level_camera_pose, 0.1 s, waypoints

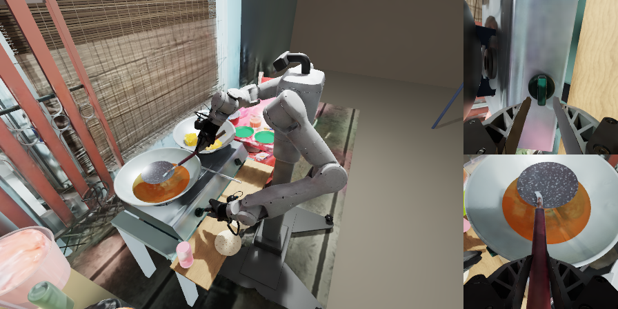R -160 602 780, -51 83 -22, -39 1 92, 20. L -114 810 590, -73 57 38, 56 81 -15, 32. Camera 1103, 0 62 78, 100 0 0
R460650445449583478461501592020 L472702398427557538556581485032

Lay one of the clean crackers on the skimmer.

R460650445449583478462501593000 L473702397427557538556581485032
